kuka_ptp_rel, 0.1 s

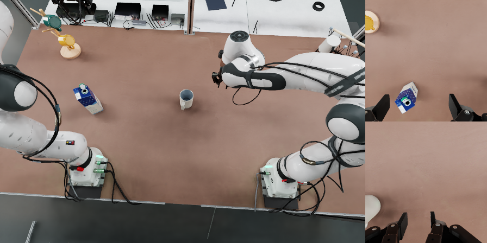R joints 28 3 12 -127 -2 129 51, 409 -189 206, 0 -3 -100, -17 -98 3, 40. L joints 0 -2 -7 -87 1 85 -8, 533 477 517, 4 1 -100, 4 -100 -1, 89. Camera -175 4 1117, 37 1 -93, 6 -100 1

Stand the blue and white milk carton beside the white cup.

R: PTP_REL {A1 0.03, A2 0.09, A3 -0.01, A4 0.07, A5 -0.05, A6 0.01, A7 0.08}
R: GRIP(39.8)
